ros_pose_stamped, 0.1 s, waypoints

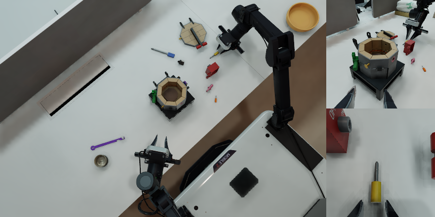R 428 -369 22, 9 66 -75, 99 -12 2, 26. L 291 154 223, 58 -79 -20, -81 -59 -2, 33. Camera 204 200 1200, 17 -13 -98, -69 -73 -2
right_pose: {position: {x: 0.4282, y: -0.3692, z: 0.0224}, orientation: {x: -0.699, y: -0.622, z: -0.270, w: 0.229}}
right_gripper: {position: 0.0262}
left_pose: {position: {x: 0.2915, y: 0.1537, z: 0.2232}, orientation: {x: 0.689, y: -0.356, z: 0.565, w: 0.281}}
left_gripper: {position: 0.0334}

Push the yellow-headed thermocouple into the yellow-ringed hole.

right_pose: {position: {x: 0.4284, y: -0.3584, z: 0.0203}, orientation: {x: -0.701, y: -0.613, z: -0.276, w: 0.238}}
right_gripper: {position: 0.0260}
left_pose: {position: {x: 0.2920, y: 0.1530, z: 0.2235}, orientation: {x: 0.691, y: -0.355, z: 0.564, w: 0.279}}
left_gripper: {position: 0.0333}
